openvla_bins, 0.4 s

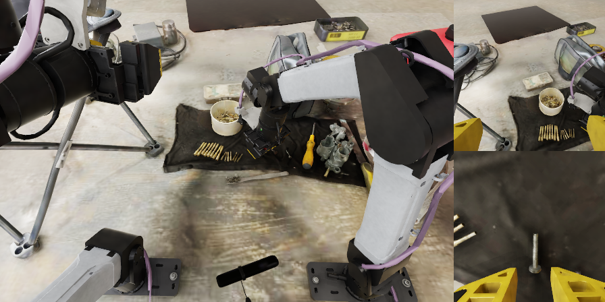R 96 -3 687, -5 51 86, 82 -48 33, 25. L -145 -135 344, 26 -53 81, 96 21 -18, 79. Camera 567, -1 -61 -79

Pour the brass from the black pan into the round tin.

174 112 76 144 132 99 70 128 128 128 128 128 128 217
